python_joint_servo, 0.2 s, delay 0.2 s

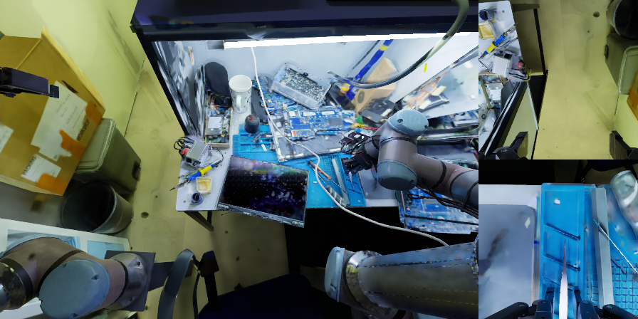R joints 72 -85 138 -142 -90 -21, 395 -378 15, 0 0 -100, -6 100 0, 23. L joints 72 -127 111 -102 -82 -14, 366 448 433, 49 -2 -87, 2 100 -1, 88. Camera 81 14 748, 42 4 -90, 5 -100 -2
right.servo_j([1.255, -1.484, 2.409, -2.486, -1.570, -0.369])
right.gripper.move(0.023)
left.servo_j([1.261, -2.220, 1.938, -1.772, -1.434, -0.248])
left.gripper.move(0.088)

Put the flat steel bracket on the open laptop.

right.servo_j([1.255, -1.527, 2.389, -2.420, -1.567, -0.369])
right.gripper.move(0.022)
